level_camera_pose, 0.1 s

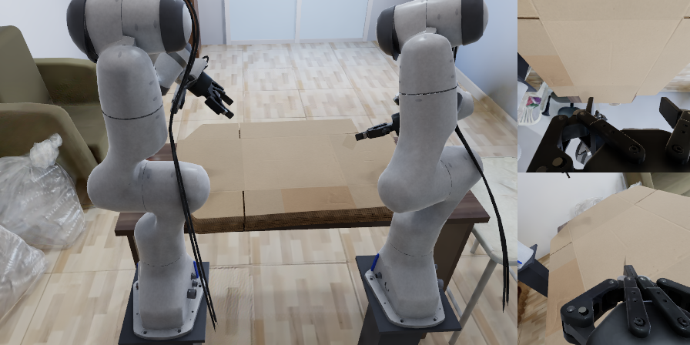R 335 720 1164, -91 41 9, 27 39 88, 1. L -89 638 1196, 70 71 5, -7 -1 100, 88. Camera 895, 0 60 80, 100 0 0
R584680541409541509527539588001 L478660549570571505493499600088

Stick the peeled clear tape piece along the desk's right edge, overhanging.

R606683537405528517531561573000 L467655545570571504495500600087
